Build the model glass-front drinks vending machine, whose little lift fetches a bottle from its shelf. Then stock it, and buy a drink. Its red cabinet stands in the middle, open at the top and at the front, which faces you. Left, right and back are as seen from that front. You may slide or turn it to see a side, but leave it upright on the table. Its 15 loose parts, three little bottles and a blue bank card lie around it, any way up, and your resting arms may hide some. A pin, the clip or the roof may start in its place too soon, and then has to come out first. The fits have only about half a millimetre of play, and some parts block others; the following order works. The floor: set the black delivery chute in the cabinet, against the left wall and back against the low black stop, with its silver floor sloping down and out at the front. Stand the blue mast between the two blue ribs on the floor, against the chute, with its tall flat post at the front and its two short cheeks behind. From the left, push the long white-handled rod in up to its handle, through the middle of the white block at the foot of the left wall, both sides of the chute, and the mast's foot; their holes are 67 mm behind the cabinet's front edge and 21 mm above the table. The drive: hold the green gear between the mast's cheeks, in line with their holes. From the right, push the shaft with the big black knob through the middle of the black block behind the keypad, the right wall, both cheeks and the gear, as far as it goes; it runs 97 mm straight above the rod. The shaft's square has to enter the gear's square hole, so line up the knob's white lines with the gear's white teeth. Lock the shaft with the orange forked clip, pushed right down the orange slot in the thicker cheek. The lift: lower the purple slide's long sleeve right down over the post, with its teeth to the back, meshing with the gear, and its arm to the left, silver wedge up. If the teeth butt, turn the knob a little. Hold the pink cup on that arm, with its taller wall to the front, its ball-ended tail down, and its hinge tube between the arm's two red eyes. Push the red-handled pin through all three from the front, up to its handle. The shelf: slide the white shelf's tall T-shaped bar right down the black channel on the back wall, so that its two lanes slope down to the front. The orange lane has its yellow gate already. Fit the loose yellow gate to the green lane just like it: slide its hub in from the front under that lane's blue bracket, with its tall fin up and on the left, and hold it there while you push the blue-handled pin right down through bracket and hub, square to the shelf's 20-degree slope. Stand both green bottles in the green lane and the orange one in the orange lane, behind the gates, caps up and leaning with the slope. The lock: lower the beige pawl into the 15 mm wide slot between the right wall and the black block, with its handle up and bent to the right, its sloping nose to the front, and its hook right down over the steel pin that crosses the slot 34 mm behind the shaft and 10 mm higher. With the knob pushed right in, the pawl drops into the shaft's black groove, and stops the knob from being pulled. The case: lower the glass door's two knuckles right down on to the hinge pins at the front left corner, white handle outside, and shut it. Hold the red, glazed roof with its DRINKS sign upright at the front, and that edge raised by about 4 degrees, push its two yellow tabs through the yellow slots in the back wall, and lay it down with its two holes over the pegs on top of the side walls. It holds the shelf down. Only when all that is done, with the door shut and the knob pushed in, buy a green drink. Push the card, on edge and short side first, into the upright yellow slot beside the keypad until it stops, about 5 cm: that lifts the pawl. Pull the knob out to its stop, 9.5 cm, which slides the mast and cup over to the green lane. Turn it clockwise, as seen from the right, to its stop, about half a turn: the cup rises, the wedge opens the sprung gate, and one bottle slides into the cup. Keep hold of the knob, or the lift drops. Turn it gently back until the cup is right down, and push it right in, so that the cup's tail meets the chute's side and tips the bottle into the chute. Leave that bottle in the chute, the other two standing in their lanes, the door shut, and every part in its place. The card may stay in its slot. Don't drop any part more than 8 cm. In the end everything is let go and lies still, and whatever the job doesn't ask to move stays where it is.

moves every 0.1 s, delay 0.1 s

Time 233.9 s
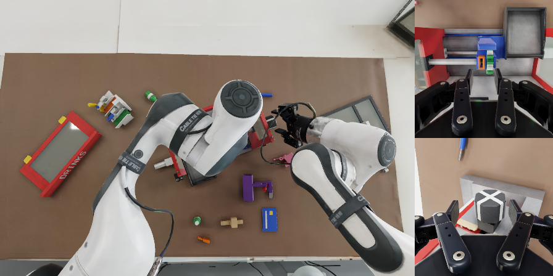C582 R557686290463585538527549418067e595586159 L511676274501600497406500466035e436610181

R510479478
R508488480
R506495482
R505499485
